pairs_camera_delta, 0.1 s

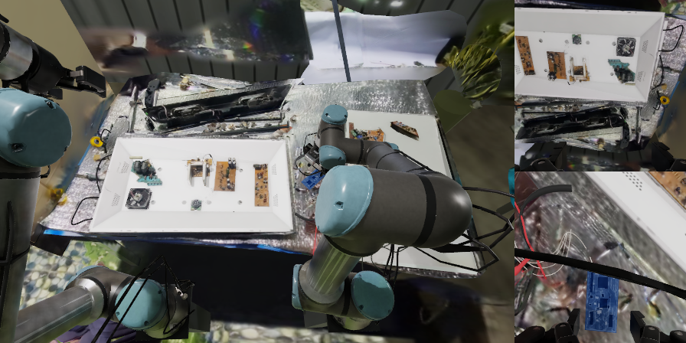R 237 -11 1093, 0 52 85, -69 -62 38, 58. L -372 -166 583, 0 4 100, -100 5 0, 88. Camera 1002, 0 -53 -85

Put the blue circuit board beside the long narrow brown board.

R: position x=+1 y=+11 z=+17 rotation rx=-0.4 ry=+0.4 rz=+0.7 grip=+1 | L: position x=+0 y=+0 z=+0
